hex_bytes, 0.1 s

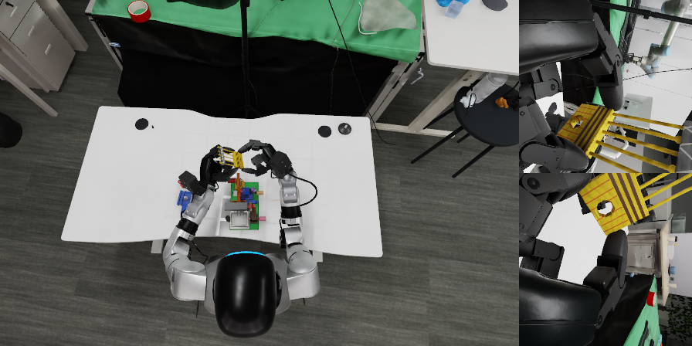R -57 834 360, -98 3 -20, -20 -19 96, 48, tips 2 56 135, -1 114 130, -42 45 65. L -86 810 351, 93 -34 13, 19 16 -97, 48, tips 11 -56 128, 10 -113 134, -36 -43 61. Camera 1091, 0 93 36, 100 0 0

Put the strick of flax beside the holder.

7FC7F380A8177FF802FFF8008008008008008008008008007FA8128197E780A7F6FFF800800800800800800800800800
